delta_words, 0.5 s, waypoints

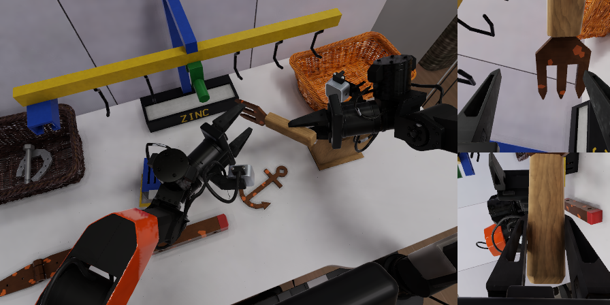R 128 474 292, -96 27 -2, 28 95 -11, 30. L 31 483 319, 67 -9 73, 24 97 -10, 75. Camera 655, 0 89 46, 100 0 0

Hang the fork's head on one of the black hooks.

R right 2 up 9 away 4 tipaway 2 tipleft 1 close 30 L right 4 down 1 away 4 tipaway 0 open 1
